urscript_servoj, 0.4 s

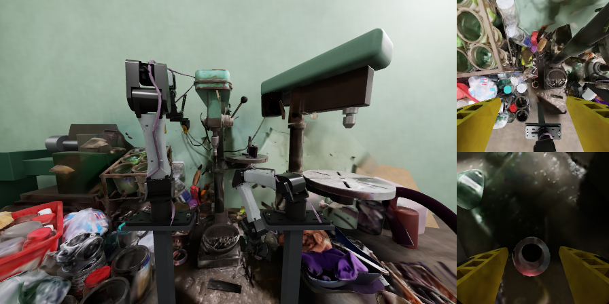R joints 28 187 57 58 25 52, 244 -169 22, 45 -24 -86, -47 -89 1, 76. L joints 13 78 98 -83 5 11, 276 272 680, 46 2 -89, 3 -100 -1, 94. Camera -416 2 655, 99 0 -12, 0 -100 0
servoj([0.4847, 3.2721, 1.0024, 1.0112, 0.4371, 0.8991]) # right
rq_move(50) # right
servoj([0.2318, 1.3534, 1.7029, -1.4490, 0.0870, 0.1886]) # left
rq_move(0) # left

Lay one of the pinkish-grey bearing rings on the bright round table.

servoj([0.4829, 3.2764, 1.0148, 1.0061, 0.4346, 0.8977]) # right
rq_move(49) # right
